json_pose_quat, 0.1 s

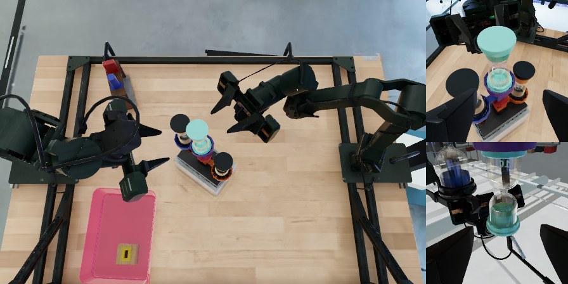R 28 -29 312, -58 78 25, -79 -61 5, 54. L -49 101 358, 26 -79 -56, -95 -31 0, 55. Camera -226 -8 932, 31 0 -95, 0 -100 -1
{"right": {"position": [0.028, -0.029, 0.312], "rotation": [0.338, -0.538, 0.288, 0.716], "gripper": 0.054}, "left": {"position": [-0.049, 0.101, 0.358], "rotation": [0.275, 0.715, -0.518, 0.381], "gripper": 0.055}}

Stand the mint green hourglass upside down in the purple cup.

{"right": {"position": [0.032, -0.035, 0.310], "rotation": [0.338, -0.538, 0.289, 0.716], "gripper": 0.055}}
